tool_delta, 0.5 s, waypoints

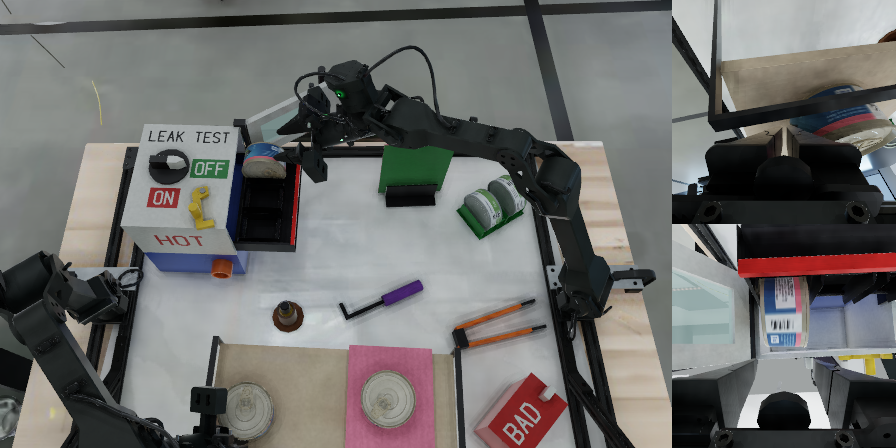R -105 805 551, -91 41 1, -3 -5 -100, 52. L -153 873 42, 55 82 18, 2 -23 97, 0. Camera 1034, -1 90 43, 100 1 0

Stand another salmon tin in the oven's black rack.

R498499499500501500499 L500529508500500501500
